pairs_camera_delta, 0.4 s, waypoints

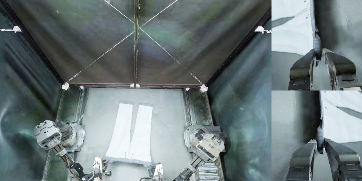R 81 493 1056, -55 -16 82, 10 -99 -13, 10. L -180 462 1058, 52 -4 85, -13 98 12, 11. Camera 1247, 2 -45 -89

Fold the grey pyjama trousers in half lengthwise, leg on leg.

R: position x=-7 y=+25 z=-3 rotation rx=+5.1 ry=+0.3 rz=+0.5 grip=-10 | L: position x=+1 y=+25 z=+1 rotation rx=+5.6 ry=+0.6 rz=-1.0 grip=-11
